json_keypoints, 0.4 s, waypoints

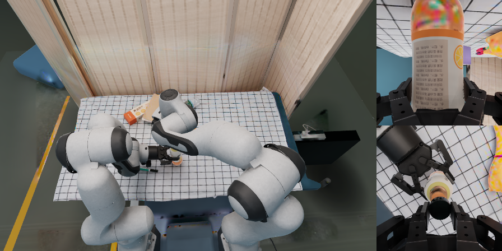R 403 59 257, 0 0 -100, 87 -50 0, 27. L 402 60 111, 13 -95 -28, 99 13 0, 60. Camera -163 -13 1219, 56 0 -83, -1 -100 -1
{"right": {"points": [402.5, 59.1, 377.2, 382.2, 70.9, 257.1, 423.5, 47.3, 257.2]}, "left": {"points": [386.6, 173.8, 145.4, 441.7, 65.2, 111.3, 362.4, 54.4, 111.3]}}

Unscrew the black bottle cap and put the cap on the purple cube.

{"right": {"points": [421.8, 12.4, 372.4, 414.2, 19.4, 252.4, 429.1, 5.4, 252.4]}, "left": {"points": [386.6, 176.6, 148.3, 454.0, 69.7, 113.7, 350.0, 55.6, 114.0]}}
